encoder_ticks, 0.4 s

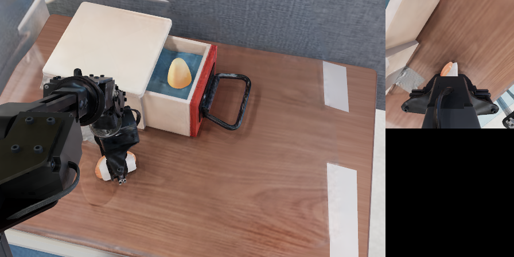R joints 12 17 28 3 44 66, 291 66 24, -2 1 -100, -81 -59 1, 27. Camera 13 -118 612, 51 13 -85, 25 -97 0
2186,2244,2367,2081,2546,2795,27

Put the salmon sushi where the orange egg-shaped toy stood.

2186,2252,2358,2075,2540,2800,51
